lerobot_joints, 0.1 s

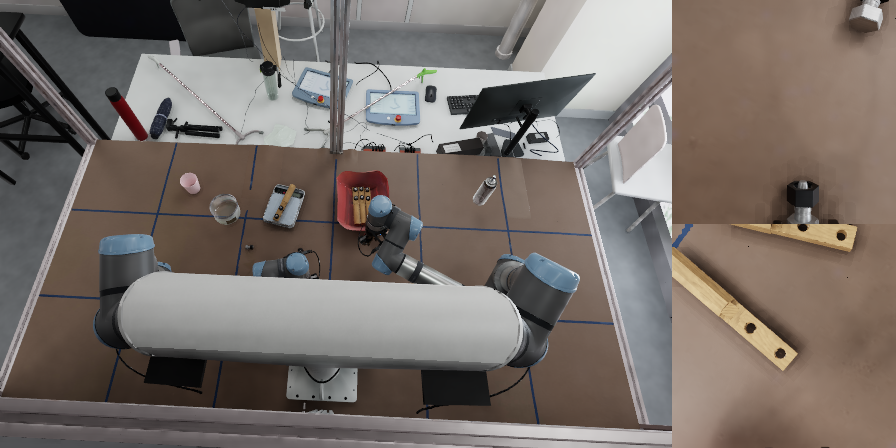R joints 38 -56 100 -98 115 -153, 465 -170 126, 0 0 -100, -57 82 0, 35. L joints -17 -121 -101 -93 -101 -102, 284 106 18, 1 0 -100, 41 -91 1, 34. Camera -155 -25 1609, 42 0 -91, 4 -100 2
{"right_j1.pos": 38.2, "right_j2.pos": -56.0, "right_j3.pos": 100.2, "right_j4.pos": -97.6, "right_j5.pos": 115.3, "right_j6.pos": -153.2, "right_grip.pos": 40, "left_j1.pos": -16.8, "left_j2.pos": -121.2, "left_j3.pos": -101.3, "left_j4.pos": -92.6, "left_j5.pos": -100.8, "left_j6.pos": -102.3, "left_grip.pos": 39}

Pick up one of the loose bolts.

{"right_j1.pos": 38.2, "right_j2.pos": -56.0, "right_j3.pos": 100.2, "right_j4.pos": -97.6, "right_j5.pos": 115.3, "right_j6.pos": -153.2, "right_grip.pos": 39, "left_j1.pos": -16.8, "left_j2.pos": -121.1, "left_j3.pos": -100.5, "left_j4.pos": -93.2, "left_j5.pos": -101.4, "left_j6.pos": -102.2, "left_grip.pos": 0}
